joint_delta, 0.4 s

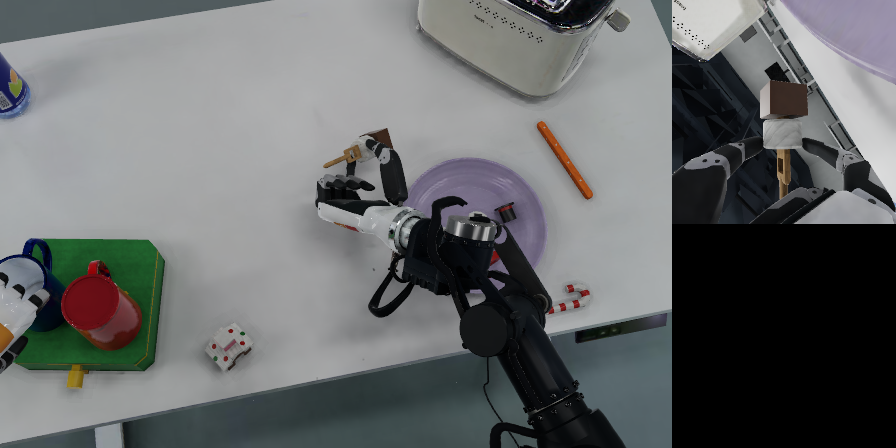R joints 37 11 78 58 59 -44 14, 584 -103 83, 99 -6 -8, -3 57 -82, 32, tips -8 104 204, -9 159 209, -16 119 145, -37 124 145, -55 128 144. L joints -76 80 14 -102 113 18 -10, 392 307 183, 25 -1 -97, 73 -65 20, 32, tips -16 117 185, -11 178 186, 1 134 131, 21 141 129, 39 150 128. Camera 148 9 948, 37 -7 -93, -18 -98 0

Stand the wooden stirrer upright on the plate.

R482487503529636500556468t500500500i500500500m500500500 L500500500500500500500505t500500500i500500500
